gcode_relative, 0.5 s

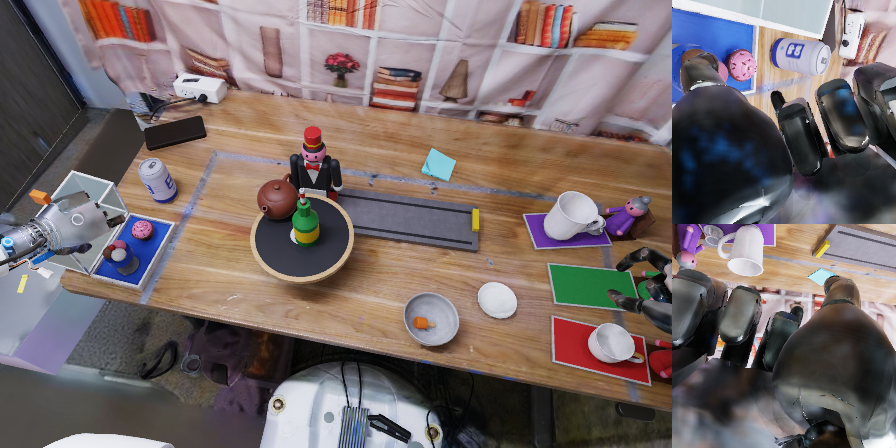R 391 -372 270, 43 64 -63, -90 35 -26, 34, tips 42 -145 239, 44 -189 238, 36 -145 142, 59 -145 137, 72 -151 118. L 403 588 152, 42 43 -80, 85 -50 17, 63, tips -51 137 227, -50 213 224, -21 160 127, 2 159 126, 18 171 111. Camera 30 28 884, 54 9 -84, 16 -99 0

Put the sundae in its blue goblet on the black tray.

T1 G91 G1 X0.0 Y0.0 Z0.0 A0.0 B0.0 C0.0 S35.7
T2 G91 G1 X-1.3 Y-1.0 Z-22.9 A-0.1 B0.2 C-0.2 S66.2
